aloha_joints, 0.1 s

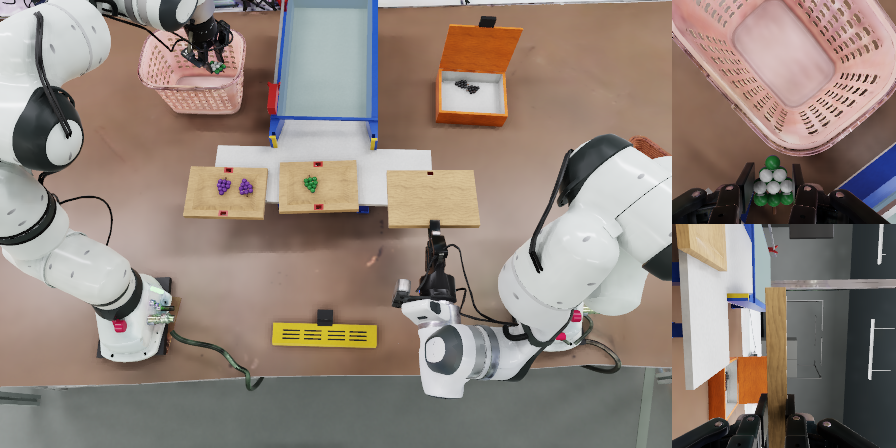R joints 81 9 41 -149 -60 73 73, 92 -215 257, 100 -5 -1, 1 0 100, 17. L joints -26 7 2 -112 0 120 -69, 548 303 272, 1 -1 -100, 73 -69 1, 35. Camera -304 -4 1267, 38 1 -93, -2 -100 -1
[-0.460, 0.130, 0.034, -1.948, 0.008, 2.097, -1.208, 0.40, 1.408, 0.156, 0.713, -2.605, -1.042, 1.268, 1.268, 0.19]

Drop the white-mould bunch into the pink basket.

[-0.413, 0.225, 0.064, -1.861, 0.001, 2.100, -1.101, 0.40, 1.408, 0.156, 0.713, -2.605, -1.042, 1.268, 1.268, 0.00]
